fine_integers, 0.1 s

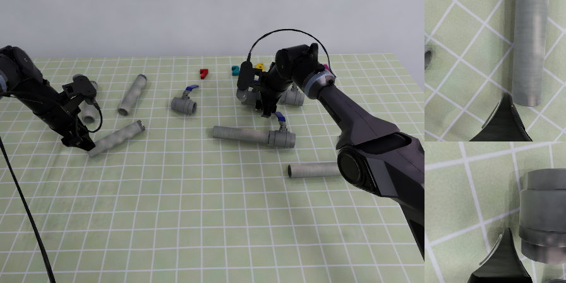R 592 -101 25, 46 13 -88, 88 -23 42, 55. L 438 338 68, 12 -17 -98, -82 -57 0, 53. Camera 32 38 551, 62 0 -78, -2 -100 -2
59223,-10079,2525,22282,18083,6659,5504,43767,33769,6773,26863,-13995,2798,5337

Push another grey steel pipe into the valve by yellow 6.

59201,-10118,2507,22282,18083,6659,3048,43767,33769,6773,26864,-13997,2801,5423
